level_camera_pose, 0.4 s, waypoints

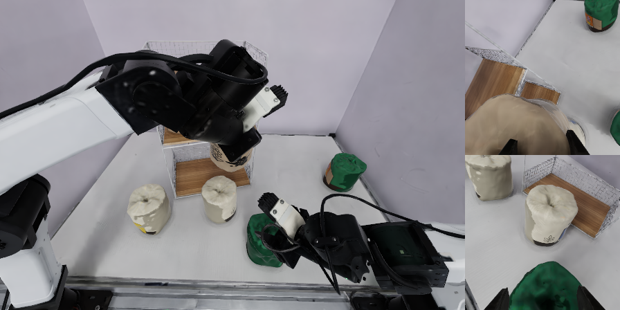R 88 413 226, -59 51 62, 63 -18 75, 58. L 33 232 334, 42 61 68, 54 43 -72, 39. Camera 590, 1 66 76, 100 -2 0
R522603307441551562563482575058 L508558334542561568554543428039

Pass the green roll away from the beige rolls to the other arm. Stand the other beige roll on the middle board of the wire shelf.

R514586315438514578578502562066 L508558334541561568554543428034
